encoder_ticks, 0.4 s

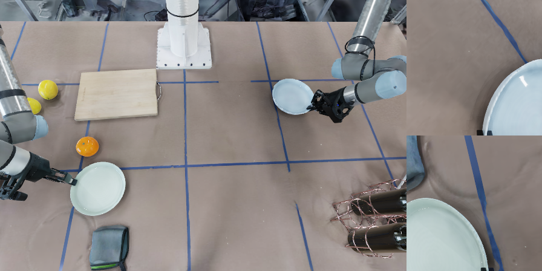R joints 58 -61 53 -24 135 77, 651 -402 40, 11 41 -91, -24 -87 -42, 3. L joints -54 -91 -83 -132 -150 -6, 382 528 37, -30 -30 -91, -63 -65 42, 4. Camera 853 4 825, -42 7 -91, 6 100 5
2707,1358,2648,1777,3590,2929,3,1438,1012,1106,544,345,1982,4

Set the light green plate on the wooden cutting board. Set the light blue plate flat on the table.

2731,1252,2890,1607,3652,2791,0,1438,991,977,587,362,1763,0
